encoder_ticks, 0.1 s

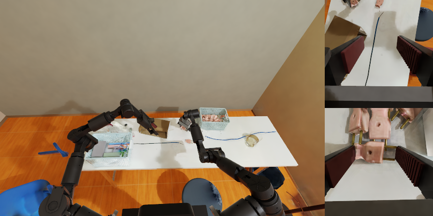R joints -37 96 120 -52 -19 80 45, 710 -229 18, 31 -12 -94, -61 -79 -10, 66. L joints -1 63 -33 -72 -93 80 11, 529 33 274, 6 -46 -88, -99 -17 2, 56. Camera -77 13 1198, 67 -3 -75, -4 -100 0
1627,3136,3419,1459,1828,2956,2557,66,2033,2769,1673,1230,993,2955,2170,56

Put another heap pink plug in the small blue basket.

1627,3136,3419,1459,1828,2956,2557,61,2036,2769,1671,1237,990,2953,2183,58
